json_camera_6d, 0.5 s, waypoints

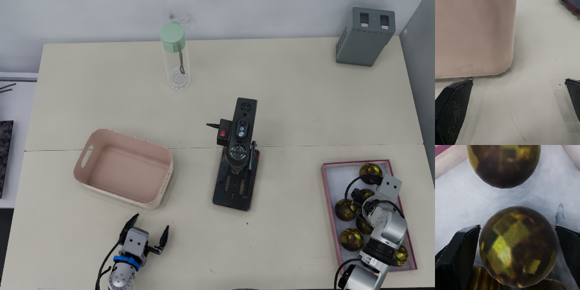R 403 144 1082, 12 -15 98, 89 45 -4, 69. L -173 205 1047, 32 -68 66, 93 36 -9, 81. Camera 1079, 1 -39 -92
{"right": {"position": [0.403, 0.144, 1.082], "rotation": [0.439, -0.878, -0.190, 0.890, 0.454, -0.039], "gripper": 0.069}, "left": {"position": [-0.173, 0.205, 1.047], "rotation": [0.173, -0.645, -0.744, 0.930, 0.357, -0.092], "gripper": 0.081}}

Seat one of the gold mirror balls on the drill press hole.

{"right": {"position": [0.403, 0.144, 1.082], "rotation": [0.440, -0.878, -0.189, 0.890, 0.454, -0.037], "gripper": 0.050}, "left": {"position": [-0.173, 0.205, 1.047], "rotation": [0.173, -0.645, -0.744, 0.930, 0.356, -0.092], "gripper": 0.081}}
